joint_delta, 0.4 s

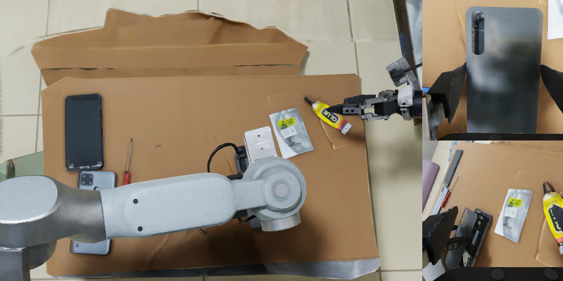R joints -2 26 -55 64 88 -31 -55, 527 -282 105, 29 82 -49, 40 -57 -72, 92. L joints -7 -83 65 -91 -136 -5 -80, 426 -120 39, 31 -4 -95, 6 -100 6, 73. Camera 118 16 1211, 32 -4 -95, -14 -99 0

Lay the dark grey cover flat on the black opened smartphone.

R517492497518470502522501 L463452549546454483500493
